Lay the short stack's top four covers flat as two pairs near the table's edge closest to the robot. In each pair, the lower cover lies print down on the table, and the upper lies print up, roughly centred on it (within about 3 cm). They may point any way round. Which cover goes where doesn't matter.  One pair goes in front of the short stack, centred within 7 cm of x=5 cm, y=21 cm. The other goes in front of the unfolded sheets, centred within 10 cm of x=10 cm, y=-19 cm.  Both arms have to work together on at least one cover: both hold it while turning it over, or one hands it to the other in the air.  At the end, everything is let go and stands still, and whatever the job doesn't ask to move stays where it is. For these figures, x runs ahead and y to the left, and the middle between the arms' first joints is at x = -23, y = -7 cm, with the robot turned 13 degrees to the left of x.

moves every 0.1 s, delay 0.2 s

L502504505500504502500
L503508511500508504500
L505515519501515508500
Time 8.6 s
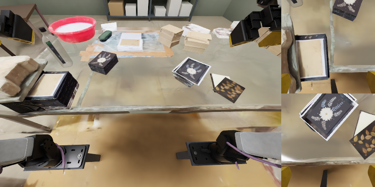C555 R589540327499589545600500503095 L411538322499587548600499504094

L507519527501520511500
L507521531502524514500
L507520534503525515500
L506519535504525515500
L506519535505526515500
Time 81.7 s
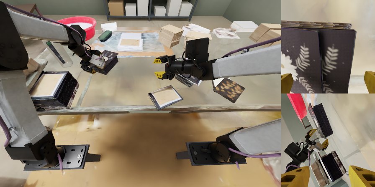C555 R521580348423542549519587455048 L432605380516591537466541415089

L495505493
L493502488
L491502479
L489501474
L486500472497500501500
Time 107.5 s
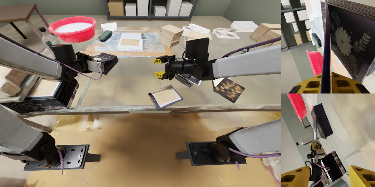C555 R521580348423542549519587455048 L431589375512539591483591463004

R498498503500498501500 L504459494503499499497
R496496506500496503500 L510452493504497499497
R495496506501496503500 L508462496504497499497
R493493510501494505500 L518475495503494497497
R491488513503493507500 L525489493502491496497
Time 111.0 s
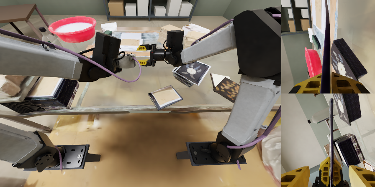C555 R499574366404517523507592461048 L472573358497540592506592460004

L500502499
L499504498
L499504498
L499504498
L499504498
L499504498
L499504498
L500503499
hold
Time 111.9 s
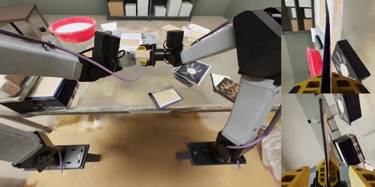C555 R499574366404517523507592461048 L473572359497538592507592462004

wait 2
R486502504
R472505507
R465506508
R466507505499500499492
R472505506499501499492
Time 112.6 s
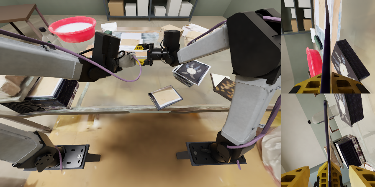C555 R492575368404517522507592462048 L473573359498539592506592462004

R479504508499502499481
R484505507498502499485
R491507504497502499474
R496507502497501499481
R500506500497501499484
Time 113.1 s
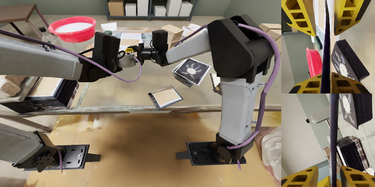C555 R482575370404516522507593464016 L473573358498539592506592461004

R501504500498501499494
R502503500 L500500499500500500519
R503503499 L500499499500500501519
R503502499 L500497493500500501535
R504502499 L500494487500500500521
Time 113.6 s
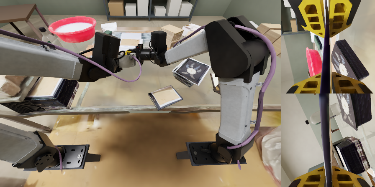C555 R482576370404516522507592462004 L473573358498539592506592461021

R507502498 L500490476500499500521
R510501497 L497484467500498500510
R521499494 L485484478497494500511
R531497489 L472490492494489500507
R542491486500501498497 L462498504490486501513
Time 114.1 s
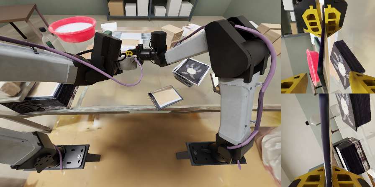C555 R483578370404518523508592461004 L475570350500540592504592460054

R547478484504502498497 L458498510489486501510
R546471480507503498497 L459497510489487501505
R532474482507501499497 L472499506491491500500
R528486478506504495497 L473507508489498499507
R527496474505508491497 L471514513486504499507
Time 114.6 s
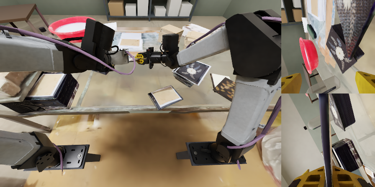C555 R499577366407522528508591459004 L461568354486550586508587451067

R526500475504510490497 L472513514487505499500
R529498476505513487497 L477514516487511499500
R533498477505516485497 L484516517487517498500
R529501480504513487497 L490514513490516498500
R530504478502514486497 L488514514490517499507
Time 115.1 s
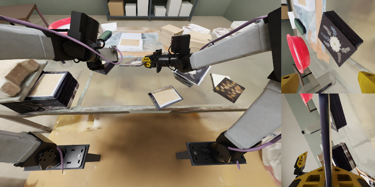C555 R509578357414532540515590459004 L449573359490562578506578438073

R531508476501515485497 L490514515489520499507
R527509476500513487497 L492511514491517499500
R529507475499514486497 L487513514491517500500
R533508475499515485497 L488515513489519500500
R530509477498513486497 L490512512491516500500
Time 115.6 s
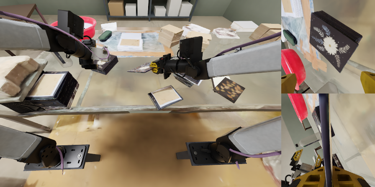C555 R518579349428544554521588457004 L442579365502571570496570429080

R533511474496514485497 L486513512490517500508
R535514472495515484497 L487516510489519501508
R532515473495513486497 L489513509490516500500
R535516471493514486497 L489520510488515501500
R537516472492516486497 L493524509486515502500
